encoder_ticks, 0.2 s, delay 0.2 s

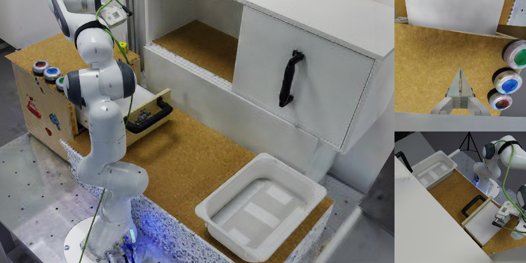R joints 26 1 30 -87 2 89 7, 305 467 325, -2 4 -100, -99 -11 2, 0. Camera -630 -853 1284, 59 47 -66, 65 -76 5
2348,2065,2390,1058,2065,3059,2123,0

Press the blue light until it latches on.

2388,2042,2431,1037,2060,3052,2216,0
